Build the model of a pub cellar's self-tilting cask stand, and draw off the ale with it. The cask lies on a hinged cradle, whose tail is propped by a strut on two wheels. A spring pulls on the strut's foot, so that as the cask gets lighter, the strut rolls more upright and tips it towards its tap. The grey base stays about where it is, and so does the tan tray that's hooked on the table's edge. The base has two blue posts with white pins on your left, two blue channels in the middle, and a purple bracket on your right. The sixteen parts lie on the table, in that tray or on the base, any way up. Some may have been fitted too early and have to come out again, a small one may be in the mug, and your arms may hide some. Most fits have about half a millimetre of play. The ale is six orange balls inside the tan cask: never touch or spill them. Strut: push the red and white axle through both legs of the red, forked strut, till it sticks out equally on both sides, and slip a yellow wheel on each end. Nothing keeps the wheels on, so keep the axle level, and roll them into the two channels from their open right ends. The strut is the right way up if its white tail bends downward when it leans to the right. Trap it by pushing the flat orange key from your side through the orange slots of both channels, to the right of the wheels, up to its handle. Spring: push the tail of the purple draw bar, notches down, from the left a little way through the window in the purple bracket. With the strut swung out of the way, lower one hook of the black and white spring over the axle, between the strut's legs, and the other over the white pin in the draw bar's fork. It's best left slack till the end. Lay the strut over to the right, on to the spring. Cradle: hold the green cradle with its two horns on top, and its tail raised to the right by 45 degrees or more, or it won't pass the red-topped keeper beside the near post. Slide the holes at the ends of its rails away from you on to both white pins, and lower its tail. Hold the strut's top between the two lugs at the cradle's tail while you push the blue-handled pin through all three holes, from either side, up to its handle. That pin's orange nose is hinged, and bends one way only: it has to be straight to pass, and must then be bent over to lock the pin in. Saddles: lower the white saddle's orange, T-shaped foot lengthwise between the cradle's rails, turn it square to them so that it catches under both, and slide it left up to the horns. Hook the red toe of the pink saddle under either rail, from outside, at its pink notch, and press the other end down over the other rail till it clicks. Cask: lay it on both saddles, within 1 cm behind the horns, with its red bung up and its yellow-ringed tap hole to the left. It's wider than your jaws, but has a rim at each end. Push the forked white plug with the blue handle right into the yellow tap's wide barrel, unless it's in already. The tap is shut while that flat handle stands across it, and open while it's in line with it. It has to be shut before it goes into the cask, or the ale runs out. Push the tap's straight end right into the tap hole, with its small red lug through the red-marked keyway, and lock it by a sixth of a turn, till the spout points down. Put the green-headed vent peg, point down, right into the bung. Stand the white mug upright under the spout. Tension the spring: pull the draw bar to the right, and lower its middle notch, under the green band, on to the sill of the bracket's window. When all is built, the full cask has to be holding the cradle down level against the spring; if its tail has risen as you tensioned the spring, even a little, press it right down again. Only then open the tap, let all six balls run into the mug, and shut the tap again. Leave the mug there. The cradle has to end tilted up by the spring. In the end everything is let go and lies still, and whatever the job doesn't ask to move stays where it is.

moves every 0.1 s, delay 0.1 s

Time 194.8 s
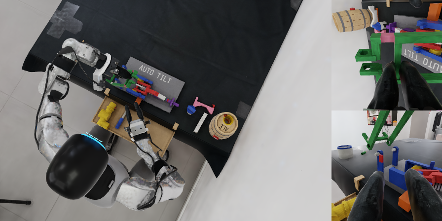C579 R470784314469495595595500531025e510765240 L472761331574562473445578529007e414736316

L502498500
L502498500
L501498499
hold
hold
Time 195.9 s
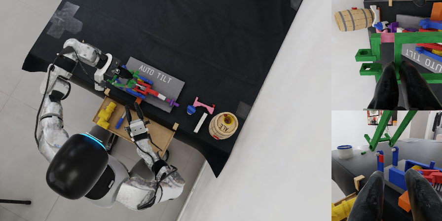C579 R470784314469495595595500531025e510765240 L473762331575561472446579528007e415737316

L499507502
L499506502
L499507502e496499500
L499508501500499500495e495498500
L498510502
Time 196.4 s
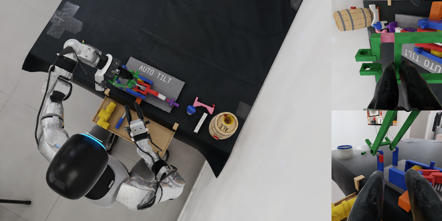C579 R470784314469495595595500531025e510765240 L473765332575560473446580527007e415738316

L500507501
L498505501
L499502501
hold
hold
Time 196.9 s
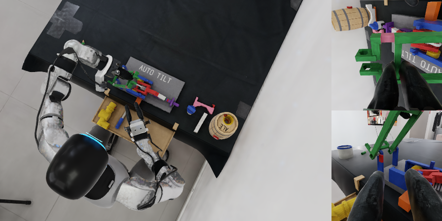C579 R470784314469495595595500531025e510765240 L473766332575560473446580527007e415738316

hold
hold
hold
hold
L501500501501499500495
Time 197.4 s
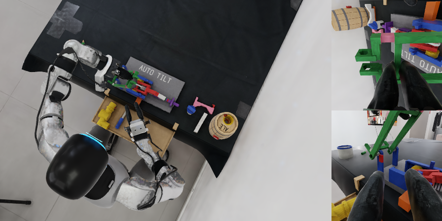C579 R470784314469495595595500531025e510765240 L472767332575561473445579527007e415738316

hold
hold
hold
hold
hold
hold
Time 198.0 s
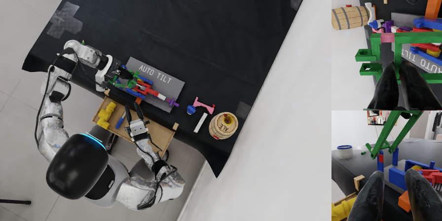C579 R470784314469495595595500531025e510765240 L473766332575561474445579527007e415738315

L499501500499500501495
hold
hold
hold
hold
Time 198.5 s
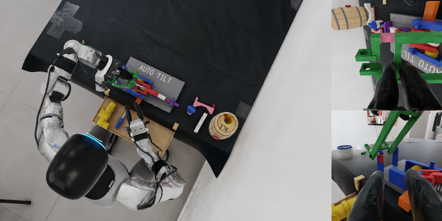C579 R470784314469495595595500531025e510765240 L473767332575561474445579526007e415738316

hold
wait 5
L501500502
L502500504
L501501504
L501502504
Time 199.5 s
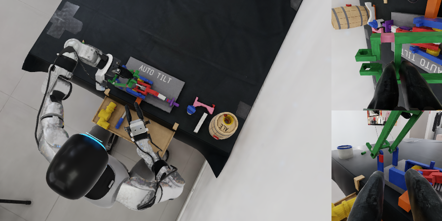C579 R470784314469495595595500531025e510765240 L473766333575561474445579526007e416737316

L502501504
L502502503e499493502
L501501502e496494501
L500502501
hold
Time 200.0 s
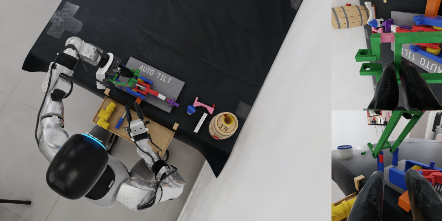C579 R470784314469495595595500531025e510765240 L473766334575561473445579526006e417735317

hold
hold
L501501503
L502500504
L502501506
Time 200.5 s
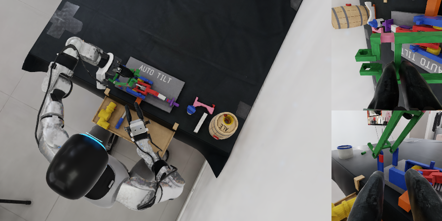C579 R470784314469495595595500531025e510765240 L473766334574561472445579527006e417735317

L503501507501499500495
L502501507
L502501506502497500495
L502501506502497500495
L503500506502497499495
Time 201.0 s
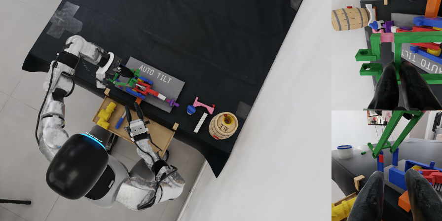C579 R470784314469495595595500531025e510765240 L474766334574561471445579527006e419734317

L502500506502497500495
L502500506502497500495
L502500506e498496501
L502500506e499496501
L501500506
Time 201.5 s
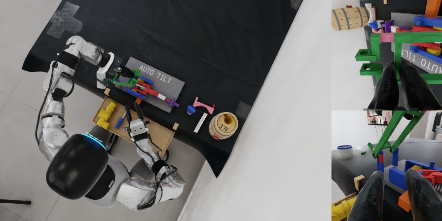C579 R470784314469495595595500531025e510765240 L474767334574561471445579527006e418734317

L501500506
L501500506
L501500506
L501500506
L500500504
L500500502
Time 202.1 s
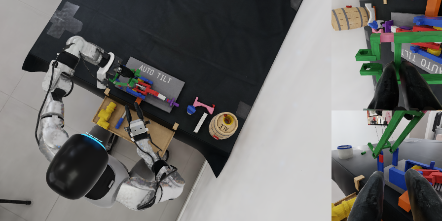C579 R470784314469495595595500531025e510765240 L474767334574561471445579527006e417733317

L500499500
L499499499
L498499498
L497499496e490497499
L497499497e492496500
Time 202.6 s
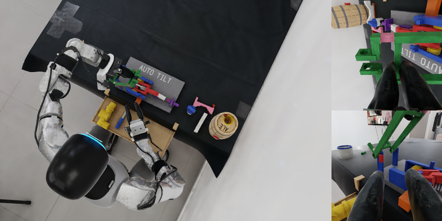C579 R470784314469495595595500531025e510765240 L474767333575561475445579527006e415735317

L498500496
L499500497
L499500497
L499500497
L499500497
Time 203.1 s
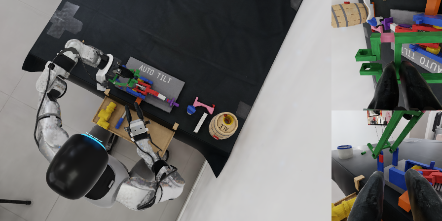C579 R470784314469495595595500531025e510765240 L473767333575561476445579527006e413734317

L499500497
L499500498
hold
hold
hold
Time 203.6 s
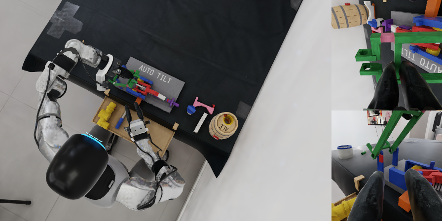C579 R470784314469495595595500531025e510765240 L473767333575561475445579527007e413734317

hold
L501500502
L502500504
L502501504
L502500502
L501501502
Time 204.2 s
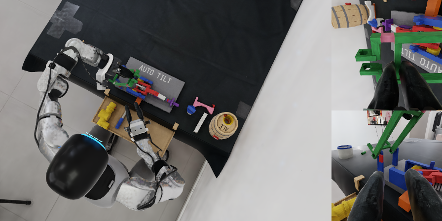C579 R470784314469495595595500531025e510765240 L473766333575560474445579526006e414734317

L501500502
hold
hold
hold
hold
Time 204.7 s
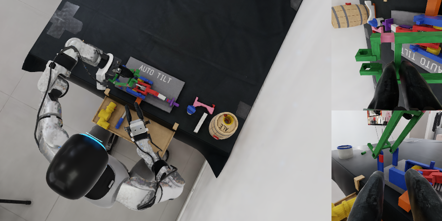C579 R470784314469495595595500531025e510765240 L473766333575561474445579527006e415733317

L501501502
L502500504
L502500504
L502501504
L501501502
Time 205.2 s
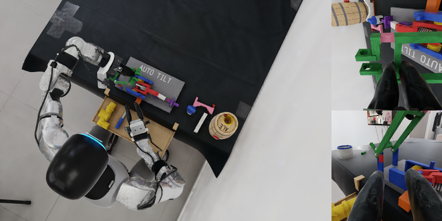C579 R470784314469495595595500531025e510765240 L474767335575561475445579527006e416733317

hold
hold
hold
hold
L504505498504500507495
L509510496507500514495
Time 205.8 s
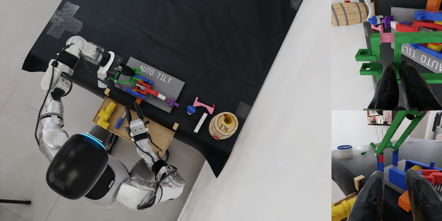C579 R470784314469495595595500531025e510765240 L475767335574563475444578528006e418732318

L512513494509500518495
L511514495509499519495
L510516495510499520495
L509517495510499520495
L508517496510499520495
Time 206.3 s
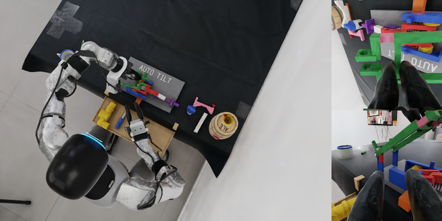C579 R470784314469495595595500531025e510765240 L480774333552584485424553538006e422733318

L506517497510499520495
L503511498506499513495
L502510499505499511495
L502509499505500511495
L502511499506500512495
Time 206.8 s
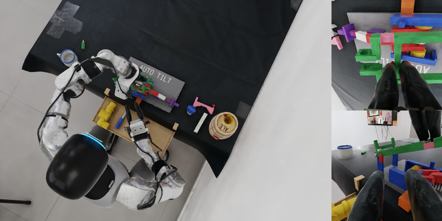C579 R470784314469495595595500531025e510765240 L482780332531595496414530542006e429733317

L501507500504500508495
L500505500504500506495
L500505500503501506495
L500505500504501507495
L500505500503501507495
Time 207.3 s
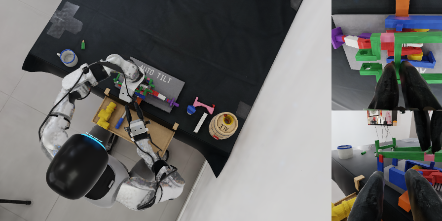C579 R470784314469495595595500531025e510765240 L482783331520598501412518543006e433734316

L500505500503501506495
L500505500503501506495
L500503500503501504495
L500501501502501502495
hold
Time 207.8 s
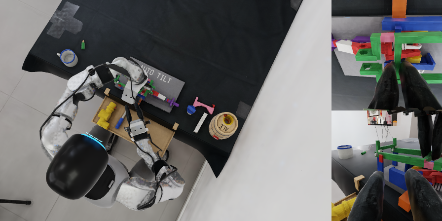C579 R470784314469495595595500531025e510765240 L482785331513599504410510543006e437734315

hold
hold
L500501500501501502495
L500503500502501504495
L500504500502500504495
L500504501503500504495
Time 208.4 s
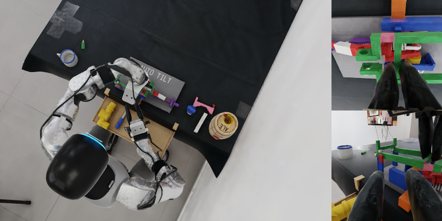C579 R470784314469495595595500531025e510765240 L482786331510599506410506544006e438734315

L500504501503500505495
L500504501502500504495
L500502501
L500502500
hold
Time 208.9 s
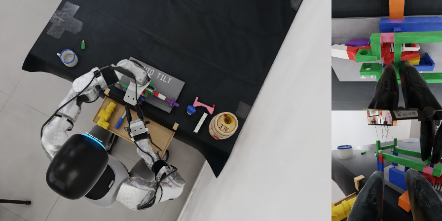C579 R470784314469495595595500531025e510765240 L482787331506600507410502544006e440734314

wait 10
L500502500501500500514
L500502500501500500508
L500502500500500500505
L499501499
hold
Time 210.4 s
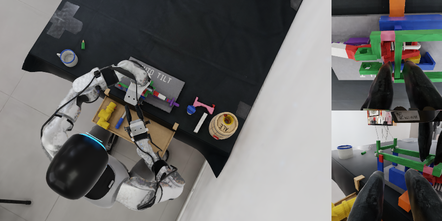C579 R470784314469495595595500531025e510764240 L483787332506599509410501543015e440734314

hold
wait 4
R512500494 L499487499
R524500488 L499474498
R532499483 L494473489502500498520
R532497484 L489479481504500497520
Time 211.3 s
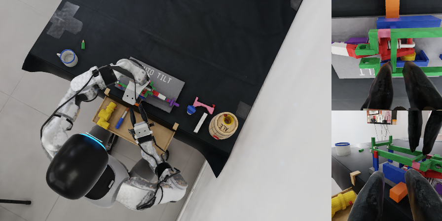C579 R477785310469497595595498531025e513762237 L481782331504599510410500544022e436733315

R533496484 L483493472506501495512
R534497485 L483502467507502494500e464505504
R524498490 L490503478506501495500e477497503
R513499496 L488508479506501496500
R505500500 L486514474506501496500
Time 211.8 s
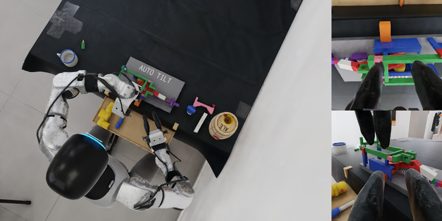C579 R487784305469495595595500531025e517759232 L474782320509598517411500545033e423735317

R504501500 L487510482506500496500
R503501500 L488509482507501496500e486504498
R503501500 L485513481507501496500e486505497
R503500500 L486514483505500497500
R502500500 L487516481505501496500
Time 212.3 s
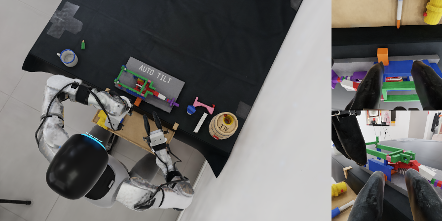C579 R488784305469495595595500531025e517758232 L466789310513596525412500547034e417739315

L485518481507500496500
L487514484506501496500
L490512486506501496500e494509494
L490513485505501496500e495509494
L486517483505500497500
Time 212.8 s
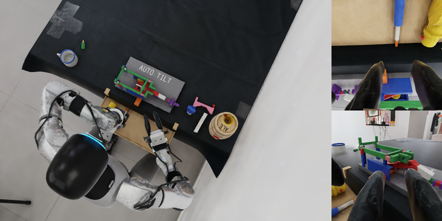C579 R488784304469495595595499531025e517758232 L461795304517593532412500547034e413745312

L492512487503501498500
L495509491503501498500
L495509491
L493510491502500499500
L495509492
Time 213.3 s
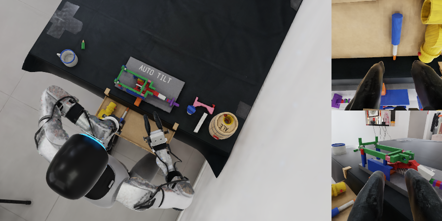C579 R488784304469495595595500531025e517758232 L458800300519591536412500547034e411749309

L496508493502501499500
L496507494
L496506494
L497505494
L497505493500500499500
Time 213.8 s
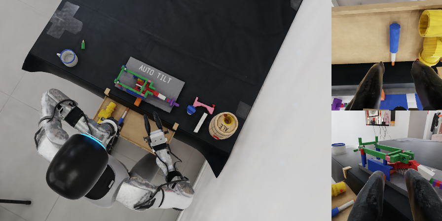C579 R488784304469495595595500531025e517758232 L456802299519590538412499548034e410751308

L497505493
L498504494
L499502495
L499502495
L499502495
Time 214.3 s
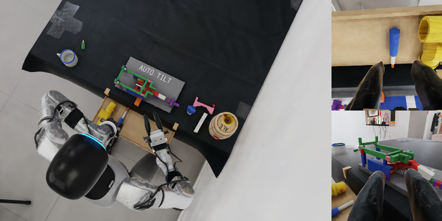C579 R488784304469495595595500531025e517758232 L456803298520590539412499547034e410752307

L499502496
L499501497
L499500498
hold
hold
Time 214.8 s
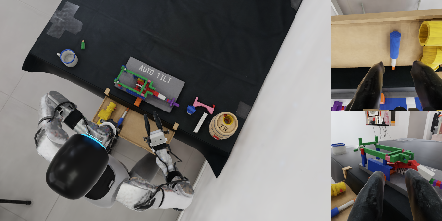C579 R488784304469495595595500531025e517758232 L455804297520590538412500548034e409752306

hold
hold
L500507501
L500513502501500499500
L501515502
L501513502
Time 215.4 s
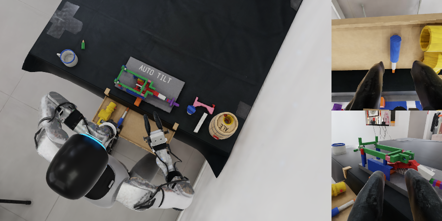C579 R488784304469495595595500531025e517758232 L455807297521590538412500548034e409753306

L502510502
L501509502
L501508501
L501506501
L501506501
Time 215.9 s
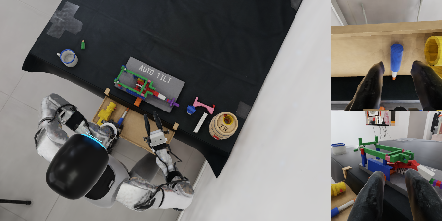C579 R488784304469495595595500531025e517758232 L456810298521590539412500548034e409754305

L501506500
L500507501
L500505501
L501503501500500500467
L501501500500500500467
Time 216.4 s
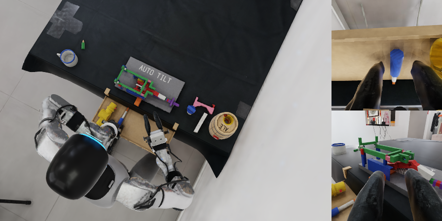C579 R488784304469495595595500531025e517758232 L456812298521590539412500548021e409755304

L501501499500500500480
L500501500500500500488
L500500500500500500489
L500500500500500500489
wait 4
L500495500
L500489500
L500478500
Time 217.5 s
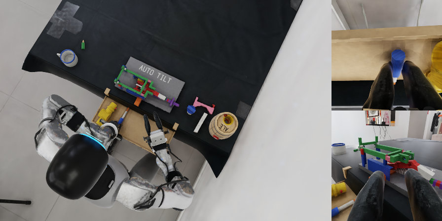C579 R488784304469495595595500531025e517758232 L456811298521590539412500548013e410754305

L501470500
L501477499
L501489498
L500497500
L500498501
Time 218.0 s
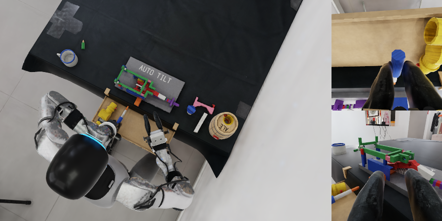C579 R488784304469495595595500531025e517758232 L456804297522590539412501548013e409752306

hold
L501498501
hold
hold
hold
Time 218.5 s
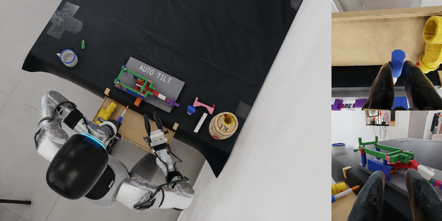C579 R488784304469495595595500531025e518757232 L456804298522590539412501548013e409752307

hold
R503500504496496497509
R505500507492492494509
R507501510489489492506
R505503509488489492500
R506503509487489492500
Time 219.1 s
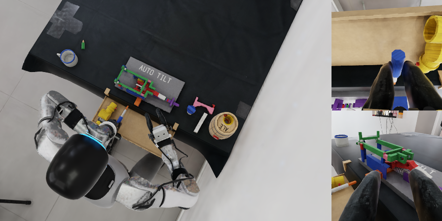C579 R490784307459508591591494542033e522752235 L456803298522590539412501548013e409752307

R506503509487489491500
R507502509487488491500
R507503509487488491500
R509502509487489491500
R509502510488489491500
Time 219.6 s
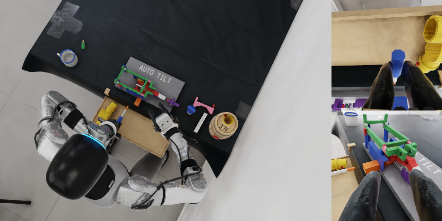C579 R492785311445530578580490560033e527743240 L456803298522590539412501548013e409752307

R511502510488490491500
R512502511488490490500
R511500511488490490500
R512500511488490490500
R512500511488490491500
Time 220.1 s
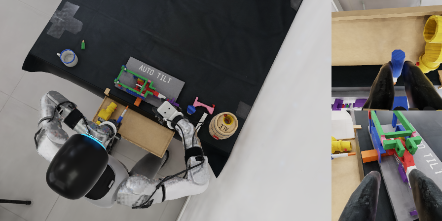C579 R495785314439552560565491575033e527738247 L456803298522590539412501548013e409752307

R513499512488490491500
R511498509493494494500
R511498509494495493500
R510497509495495493500
R510496511495494493500
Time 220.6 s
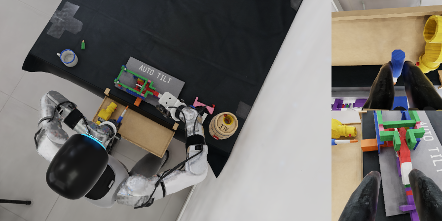C579 R497786317437565543554497584033e526735255 L456803298522590539412501548013e409752307

R509496508497497495500
R509495508497497495500
R508494509497496495500
R508494511496495494500
R509495510497496494500
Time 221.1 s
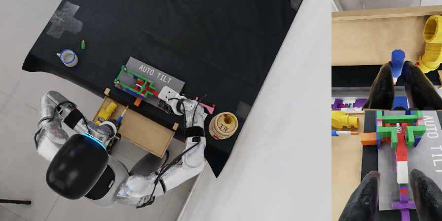C579 R499786318438572532546501589033e524734260 L456803298522590539412501548013e409752307

R508494508499498496500
R507494507
R505493507
R503493507
R503493507
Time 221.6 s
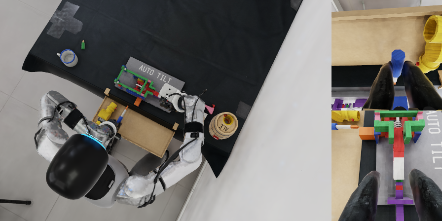C579 R500787319439574528544502590033e522734263 L456803298522590539412501548013e409752307

R502493507
R502494506
R501496504
R501497502
hold
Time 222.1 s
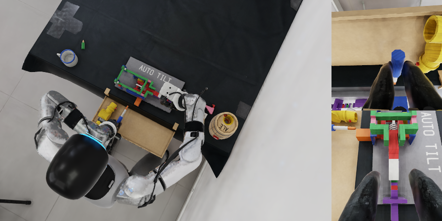C579 R501785320440574530545500589033e522733264 L456803298522590539412501548013e409752307

hold
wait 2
R497506502
R495511503
R494513503499500499500
R496513502
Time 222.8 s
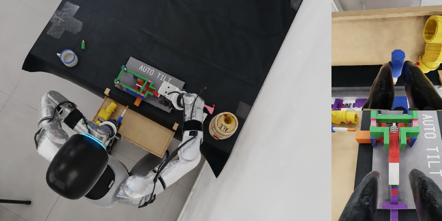C579 R499787321440574529544500590033e521734265 L456803298522590539412501548013e409752307

R497512501
R499510499
R499508499
R498508499
R497510500
